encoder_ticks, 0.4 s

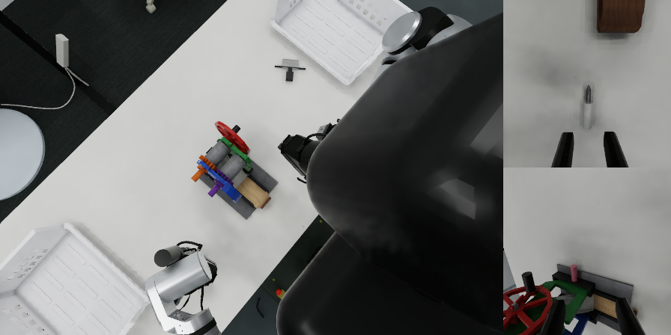R joints -52 -50 92 -133 3 89 107, 220 -125 141, 50 1 -87, -87 -2 -50, 53. L joints -7 29 -11 -108 23 85 -33, 212 266 56, 0 -1 -100, 98 21 0, 30. Camera 170 86 932, 13 -14 -98, -75 -66 0
1451,1479,3097,537,2081,3057,3268,53,1973,2379,1918,821,2315,3017,1672,30

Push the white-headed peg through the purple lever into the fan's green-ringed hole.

1451,1479,3097,537,2081,3057,3268,52,1962,2366,1896,880,2295,2970,1686,32
